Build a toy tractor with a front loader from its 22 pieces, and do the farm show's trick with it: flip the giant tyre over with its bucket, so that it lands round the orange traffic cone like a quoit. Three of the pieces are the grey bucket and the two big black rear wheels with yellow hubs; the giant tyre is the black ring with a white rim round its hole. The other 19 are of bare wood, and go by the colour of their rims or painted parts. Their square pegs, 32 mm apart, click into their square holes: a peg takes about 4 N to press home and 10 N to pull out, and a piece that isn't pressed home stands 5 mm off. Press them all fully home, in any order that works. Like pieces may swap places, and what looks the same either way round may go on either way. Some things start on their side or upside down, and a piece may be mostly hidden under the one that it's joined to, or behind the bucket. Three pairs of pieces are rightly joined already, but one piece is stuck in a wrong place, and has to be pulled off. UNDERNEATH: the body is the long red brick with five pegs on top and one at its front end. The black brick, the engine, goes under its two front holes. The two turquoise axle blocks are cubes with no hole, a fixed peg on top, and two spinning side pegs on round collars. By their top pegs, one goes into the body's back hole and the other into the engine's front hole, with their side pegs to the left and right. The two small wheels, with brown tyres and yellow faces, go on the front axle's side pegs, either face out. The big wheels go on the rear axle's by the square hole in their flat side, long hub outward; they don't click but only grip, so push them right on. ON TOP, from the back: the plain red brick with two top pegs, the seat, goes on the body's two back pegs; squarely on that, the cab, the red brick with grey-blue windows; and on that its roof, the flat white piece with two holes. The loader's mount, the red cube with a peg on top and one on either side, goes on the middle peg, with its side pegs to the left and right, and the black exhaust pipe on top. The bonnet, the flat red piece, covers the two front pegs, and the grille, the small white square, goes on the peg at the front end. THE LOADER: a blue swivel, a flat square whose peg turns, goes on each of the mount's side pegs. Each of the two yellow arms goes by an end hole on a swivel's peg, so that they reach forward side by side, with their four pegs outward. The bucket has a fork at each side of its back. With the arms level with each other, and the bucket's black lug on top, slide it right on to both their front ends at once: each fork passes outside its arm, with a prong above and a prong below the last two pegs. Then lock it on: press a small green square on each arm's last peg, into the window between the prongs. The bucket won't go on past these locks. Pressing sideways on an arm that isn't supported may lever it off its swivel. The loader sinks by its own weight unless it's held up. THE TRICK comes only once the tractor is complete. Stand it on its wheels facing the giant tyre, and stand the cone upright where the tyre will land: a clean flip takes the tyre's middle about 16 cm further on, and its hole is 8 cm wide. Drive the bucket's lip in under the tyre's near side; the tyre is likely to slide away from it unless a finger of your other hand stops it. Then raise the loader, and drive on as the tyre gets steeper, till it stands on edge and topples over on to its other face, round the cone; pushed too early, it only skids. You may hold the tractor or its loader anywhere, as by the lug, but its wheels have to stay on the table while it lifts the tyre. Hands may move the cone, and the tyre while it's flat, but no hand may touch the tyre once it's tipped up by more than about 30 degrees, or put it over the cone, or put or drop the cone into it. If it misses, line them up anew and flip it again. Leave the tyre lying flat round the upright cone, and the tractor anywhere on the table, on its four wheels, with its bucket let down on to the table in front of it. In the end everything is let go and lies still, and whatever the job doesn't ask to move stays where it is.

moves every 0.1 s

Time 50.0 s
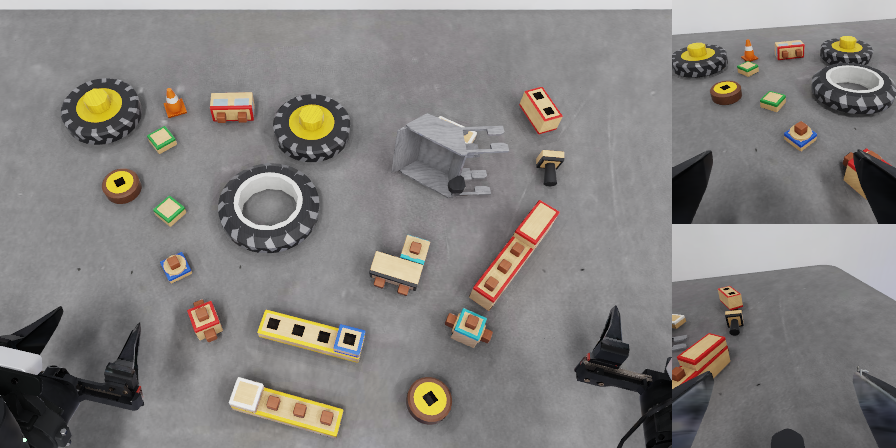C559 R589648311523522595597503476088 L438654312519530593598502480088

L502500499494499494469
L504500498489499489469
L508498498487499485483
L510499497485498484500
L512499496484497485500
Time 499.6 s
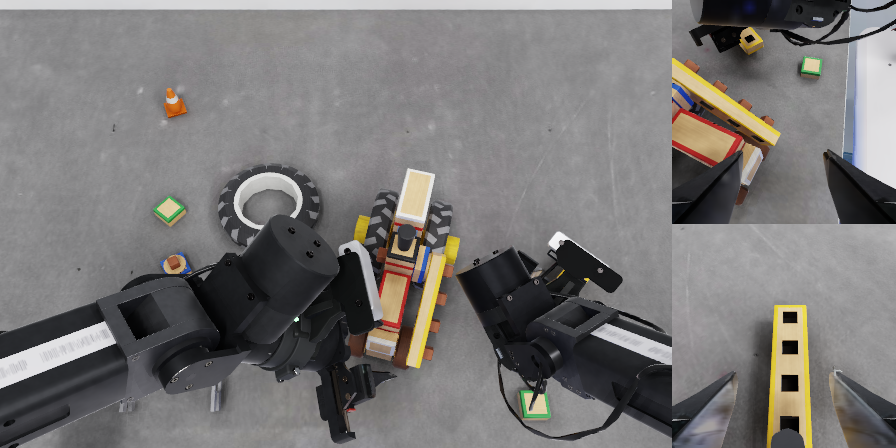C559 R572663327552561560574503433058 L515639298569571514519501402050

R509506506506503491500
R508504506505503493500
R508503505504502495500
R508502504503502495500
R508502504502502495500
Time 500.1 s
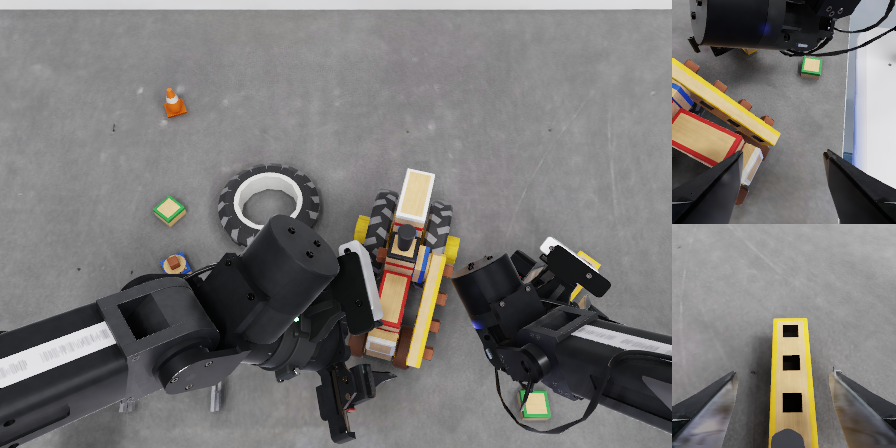C559 R574666330557554562573503431058 L515639298569571514519501402050

R508503503502502495500
R507503502502502496500
R505501500501501497500
R504500499
R504500498
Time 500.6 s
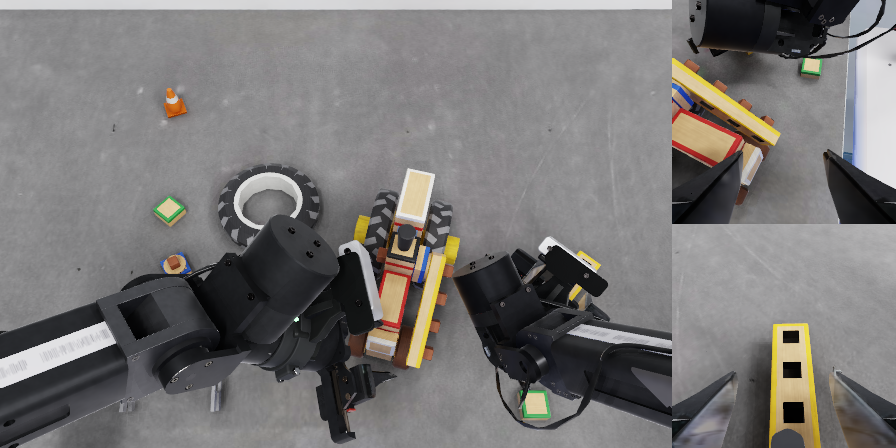C559 R575667331558551563572502431058 L515639298569571514519501402050

R503500498
R503500498
R504500498
R503500498
R502500499
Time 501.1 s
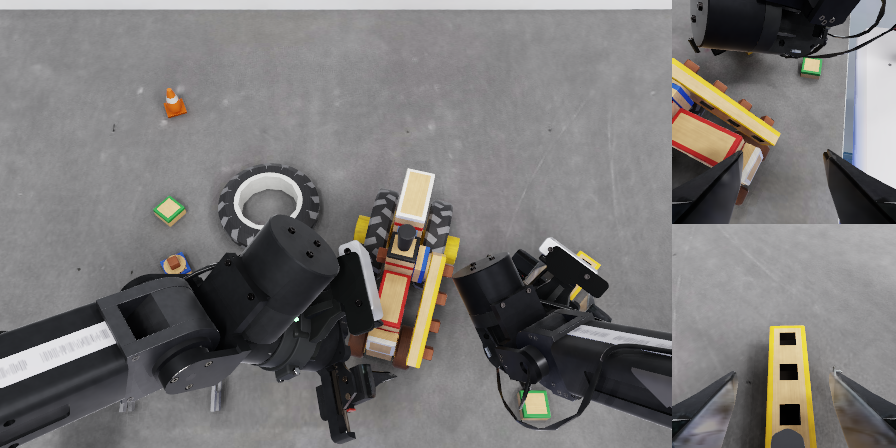C559 R576666331560550563572502431058 L515639298569571514519501402050

hold
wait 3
R504503503
R508506507
R510508512
R507508513
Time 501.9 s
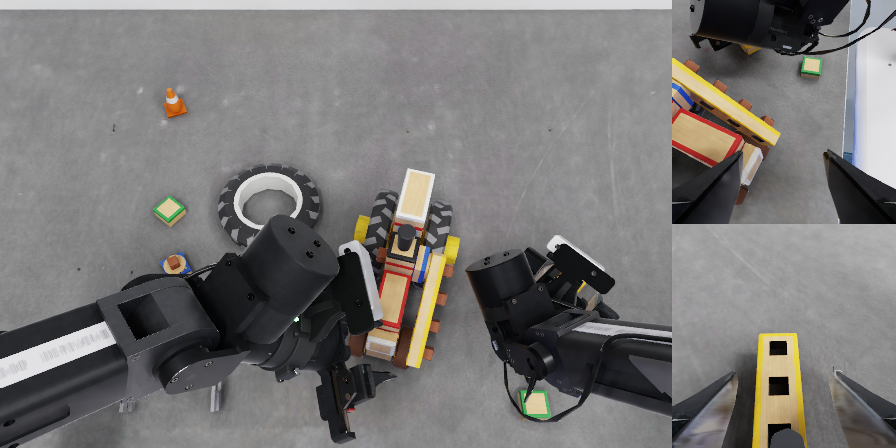C559 R579668332562550561571500429058 L515639298569571514519501402050

R505507512
R504506511
R501504508
R501504507
R501504507
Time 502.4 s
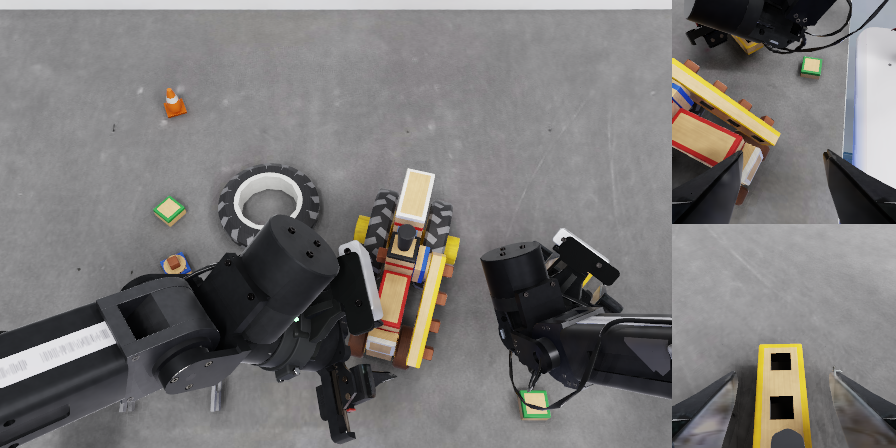C559 R583671336561550562571500430058 L515639298569571514519501402050

R502504507
R501504507
R501503507
R499502505501498501460
R498501503501498501460
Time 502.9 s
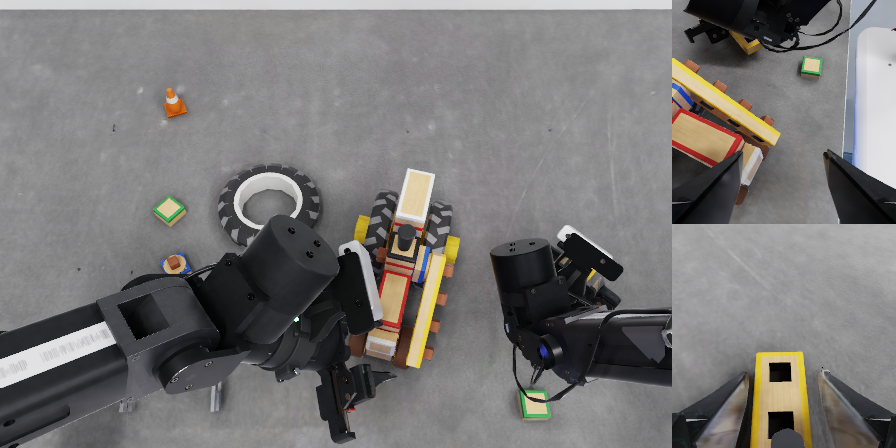C559 R584672338561549562571500430038 L515639298569571514519501402050

R497500502501498501460
R497500502500499501470
R498501502500499501470
R498501502500499501470
R498500502
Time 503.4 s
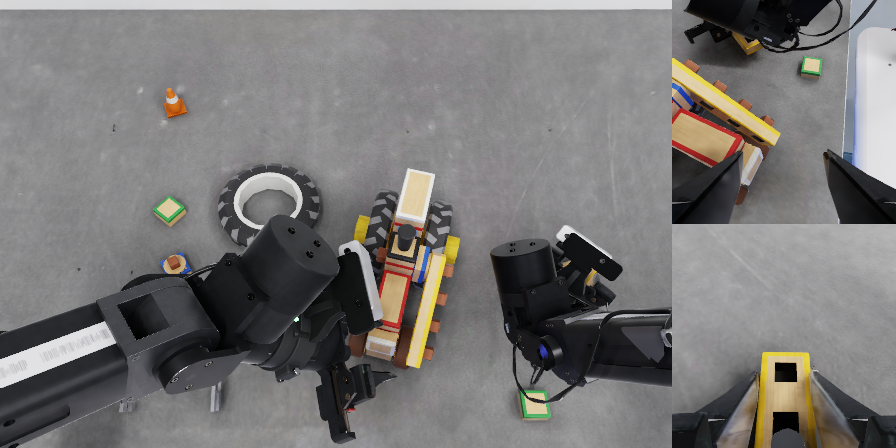C559 R584672338561549562572500430031 L515639298569571514519501402050

R498500501
R498500501
hold
hold
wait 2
R500493500 L495492505503500497500
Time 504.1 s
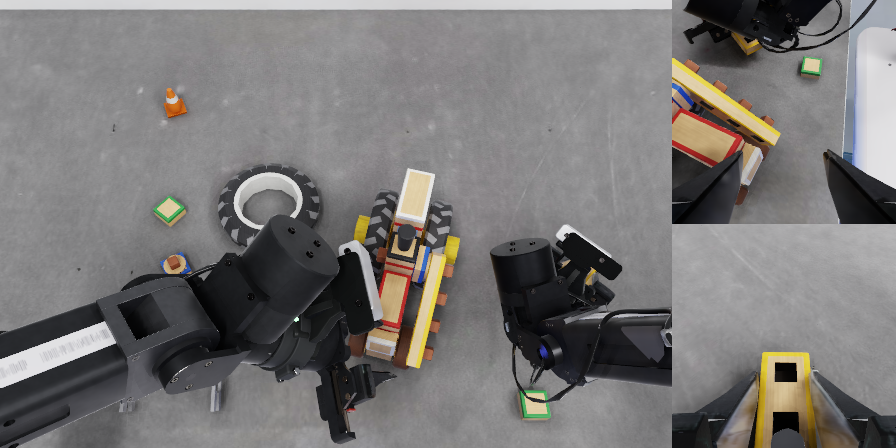C559 R584672338560550563572500431031 L515639298569571514519501402050

R500485500 L490483511505499495500
R499471499 L483469519508499493500
R498463498 L479462523510499492500
R494460497499502498490 L477458525510500493500
R491461496498502497490 L477458525510500494500
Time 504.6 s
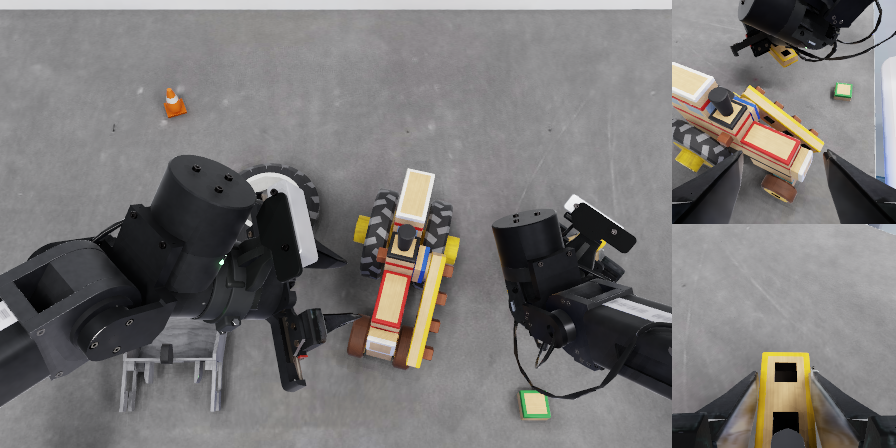C559 R580657340558551564573502432031 L505623309576560525523511403050

R486461495498501502490 L477459526510500495500
R482460496499499507490 L477460526511500495500
R477462497498497513490 L480460528512500495500
R473465497497496516490 L482460530513500496500
R471470497496496518490 L491466532513500496500
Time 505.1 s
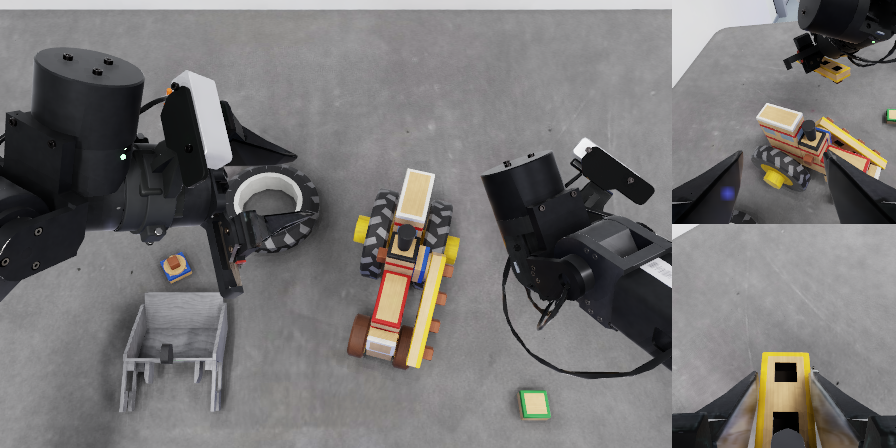C559 R569640340546560566575514435031 L496604323580548536527526407050

R471475497496496518490 L498474533513499497500
R472478498496497518490 L508488524510499498500
R472479499495497518490 L513497516507500498500
R471482499494497518490 L509500509504499499500
R471485499494497518490 L504501505
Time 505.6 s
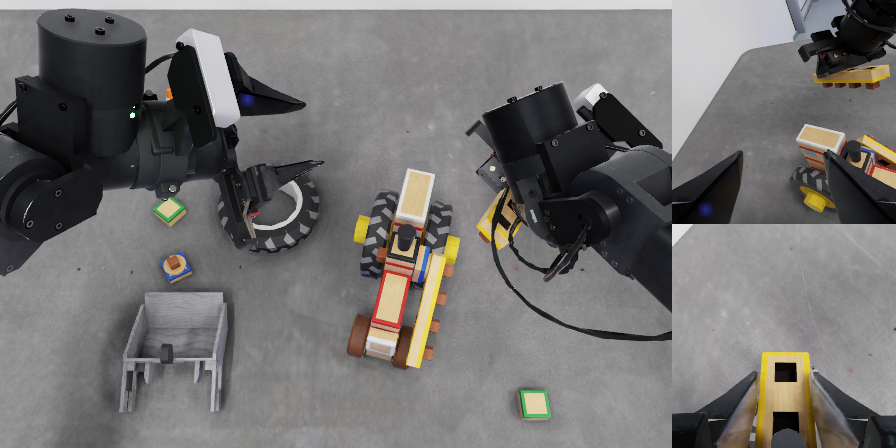C559 R552627341516575564571536439031 L498599332581540543529536411050

R472487499493498518490 L501499503
R472487499493499518490 L500500502
R472488499492499518490 L500500502
R472490500491499518490 L500500502
R473492500490499518490
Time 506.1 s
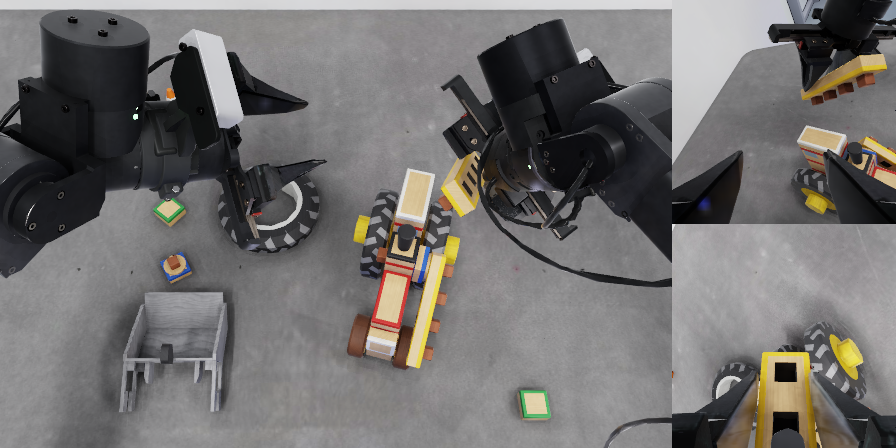C559 R536621341488583554559550437031 L498599333581540543529537412050

R474493500490499517490
R474493500490499516490
R473494500489500516490
R473496500488500516490
R474497500487500516490
